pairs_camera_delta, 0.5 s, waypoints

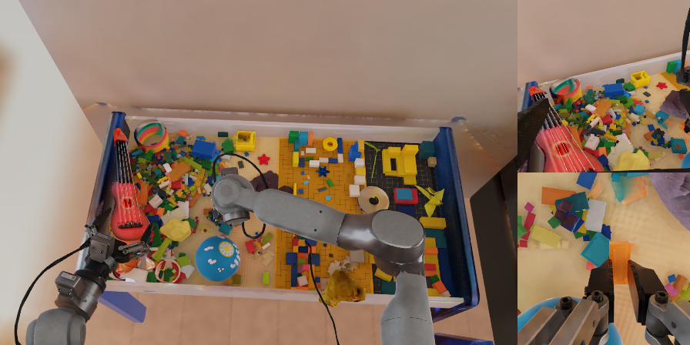R -77 135 1283, -4 31 95, 98 -16 10, 15. L -288 96 1040, 29 -68 67, 95 29 -12, 100. Camera 1283, 2 -44 -90

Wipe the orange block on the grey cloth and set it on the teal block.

R: position x=-11 y=+13 z=-1 rotation rx=+0.4 ry=-1.3 rz=-2.3 grip=-15
